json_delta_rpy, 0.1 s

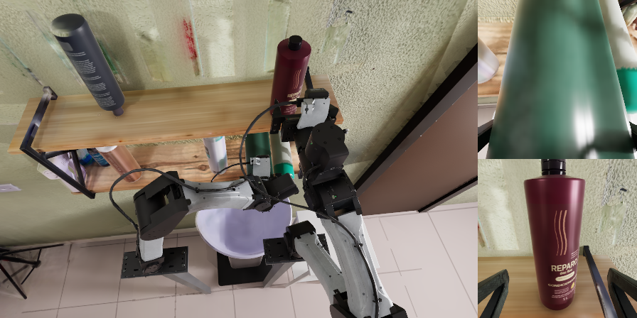R 255 -210 421, 100 1 -1, 1 -100 0, 98. L 225 -135 91, 72 -8 -69, -5 -100 7, 87. Camera -159 -43 884, 51 -3 -86, -9 -100 -2

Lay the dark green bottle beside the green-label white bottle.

{"right": {"position": {"x": 13.4, "y": 0.8, "z": -0.2}}, "left": {"position": {"x": 2.6, "y": -3.1, "z": -6.6}, "rotation": {"roll": -0.5, "pitch": 0.1, "yaw": -0.1}, "grip": 0.48}}
